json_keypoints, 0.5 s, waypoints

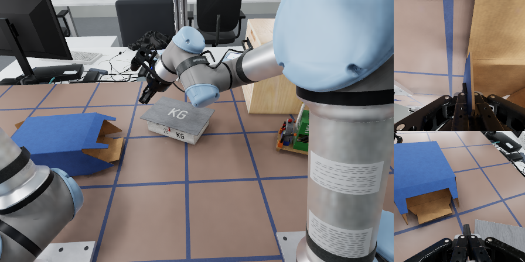R 515 140 207, 33 55 -77, 93 -34 15, 0. L 349 574 69, 1 -70 -71, 100 7 -5, 4. Camera -168 -14 644, 76 -4 -65, -5 -100 -1
{"right": {"points": [475.5, 73.7, 299.2, 505.7, 143.5, 205.9, 524.3, 136.7, 208.9]}, "left": {"points": [347.2, 658.4, 154.6, 360.8, 574.7, 68.9, 336.9, 573.1, 70.0]}}

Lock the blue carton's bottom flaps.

{"right": {"points": [467.8, 166.4, 229.5, 453.4, 258.1, 152.8, 473.5, 259.2, 152.9]}, "left": {"points": [348.2, 660.3, 154.1, 356.5, 575.8, 68.7, 336.5, 575.0, 70.0]}}
